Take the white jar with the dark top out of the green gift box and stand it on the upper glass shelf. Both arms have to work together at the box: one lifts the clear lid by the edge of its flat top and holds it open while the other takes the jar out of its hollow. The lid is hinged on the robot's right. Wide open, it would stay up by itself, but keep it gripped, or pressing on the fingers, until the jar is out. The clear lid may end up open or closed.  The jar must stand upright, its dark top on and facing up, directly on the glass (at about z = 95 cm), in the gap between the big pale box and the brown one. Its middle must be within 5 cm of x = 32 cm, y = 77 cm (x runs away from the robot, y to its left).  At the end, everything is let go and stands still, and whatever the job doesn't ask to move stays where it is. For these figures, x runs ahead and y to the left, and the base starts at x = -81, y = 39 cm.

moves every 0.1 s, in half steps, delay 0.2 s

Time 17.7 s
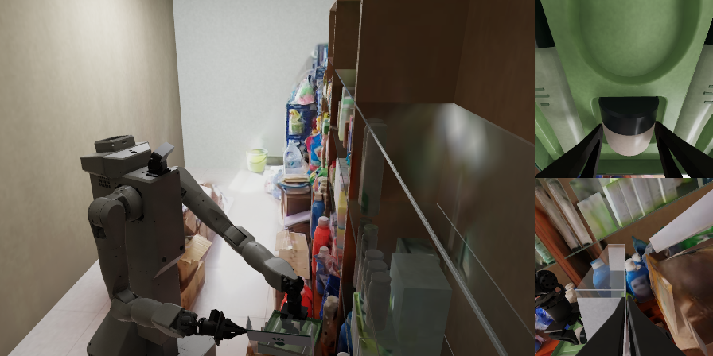C520 R482751534598495480484543411003e350783615 L528797590501600507405499532057e461739672 E523528

L500504502
L500504500
L500504500
L500504500
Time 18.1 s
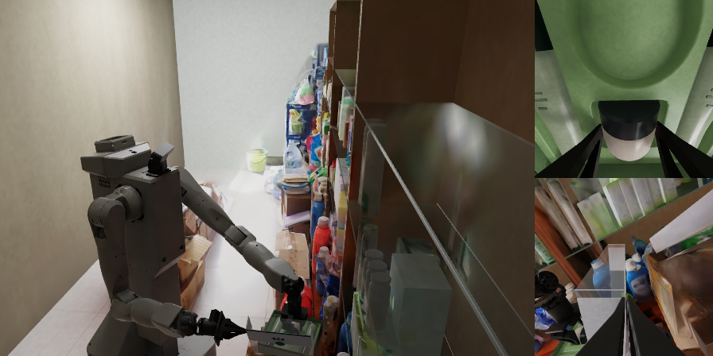C520 R482751534598495480484543411003e350783615 L528797590501600507405499532057e461739672 E523528

L500504500
L500504500
L500504500
L500504500
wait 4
L500502500500502498494
L500502500500502498494
L500502500500500498494
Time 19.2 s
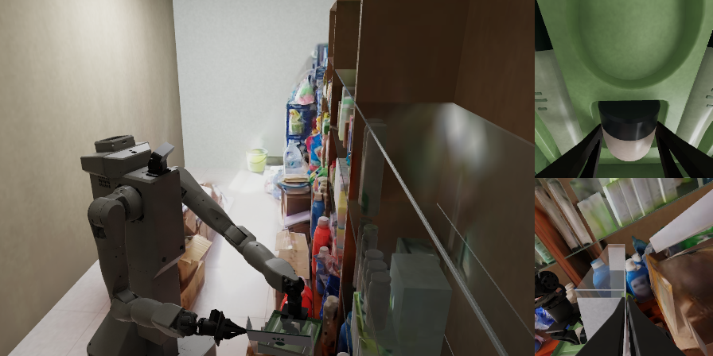C520 R482751534598495480484543411003e350783615 L528797590501600507405498532057e461739672 E523528

L498504500500500500504
hold
L504494498
L508484497500500498500
L510468497
L510452495
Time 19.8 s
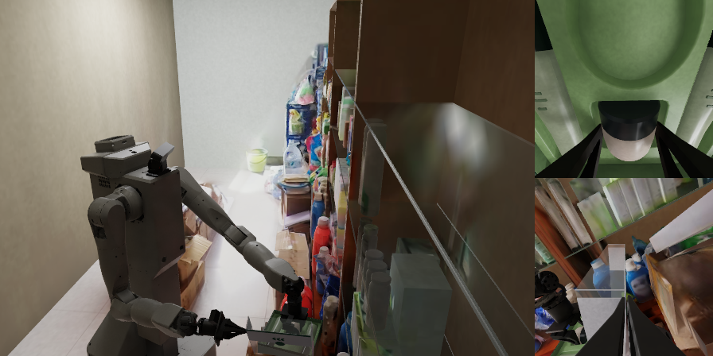C520 R482751534598495480484543411003e350783615 L528797590501600507405498532057e462739672 E523528

Re489500487 L508436495495502492500
Re486500483 L508418497493502487500
L506404501488502475500e533504567
L509398509485500467500e534510583
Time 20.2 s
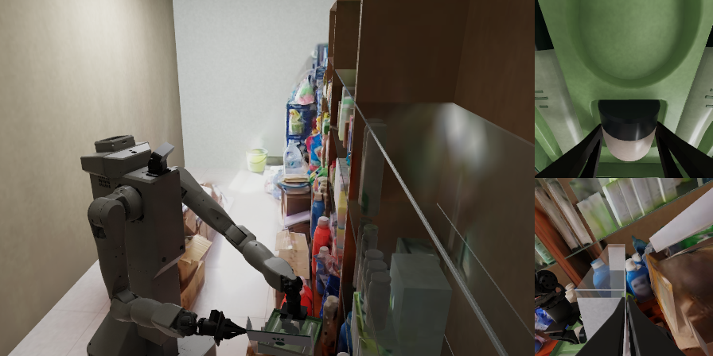C520 R482751535598496480484544412003e350783614 L528793591506600508405503532057e463739676 E523528

R498498496 L516398539481498466500
L523404566477492472500
L529406596473488470500
L531402610471486467500
